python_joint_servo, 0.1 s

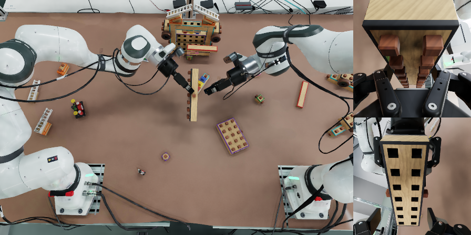R joints 20 22 6 -124 80 104 -82, 356 -63 205, -43 87 -24, 49 0 -87, 76. L joints 22 57 -66 -109 -23 127 45, 362 4 205, -62 -70 -35, -50 0 87, 64. Camera -49 58 1044, 33 1 -95, 1 -100 -1
right.servo_j([0.355, 0.378, 0.110, -2.173, 1.405, 1.807, -1.426])
right.gripper.move(0.076)
left.servo_j([0.387, 1.002, -1.150, -1.911, -0.404, 2.225, 0.785])
left.gripper.move(0.064)

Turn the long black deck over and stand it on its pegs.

right.servo_j([0.394, 0.397, 0.154, -2.176, 1.463, 1.875, -1.442])
right.gripper.move(0.075)
left.servo_j([0.387, 1.002, -1.150, -1.911, -0.404, 2.226, 0.785])
left.gripper.move(0.024)
